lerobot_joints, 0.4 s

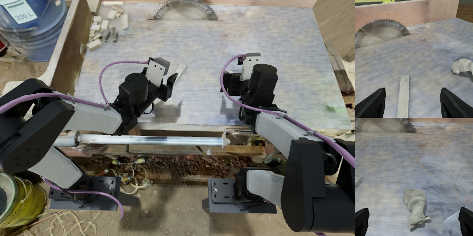R joints -1 73 24 22 -3 -2, 367 -244 152, 89 5 -45, 6 -100 1, 89. L joints -39 96 30 53 -9 -2, 356 -5 166, 85 -48 -22, -50 -87 -1, 53. Camera -63 -41 726, 41 0 -91, 2 -100 0
{"right_j1.pos": -0.7, "right_j2.pos": 73.3, "right_j3.pos": 24.3, "right_j4.pos": 22.2, "right_j5.pos": -3.5, "right_j6.pos": -2.2, "right_grip.pos": 99, "left_j1.pos": -38.7, "left_j2.pos": 96.4, "left_j3.pos": 30.3, "left_j4.pos": 53.2, "left_j5.pos": -9.1, "left_j6.pos": -1.8, "left_grip.pos": 59}

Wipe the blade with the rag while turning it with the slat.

{"right_j1.pos": -0.6, "right_j2.pos": 73.1, "right_j3.pos": 24.5, "right_j4.pos": 22.6, "right_j5.pos": -3.4, "right_j6.pos": -2.2, "right_grip.pos": 100, "left_j1.pos": -38.8, "left_j2.pos": 96.8, "left_j3.pos": 30.2, "left_j4.pos": 53.7, "left_j5.pos": -9.1, "left_j6.pos": -1.9, "left_grip.pos": 60}
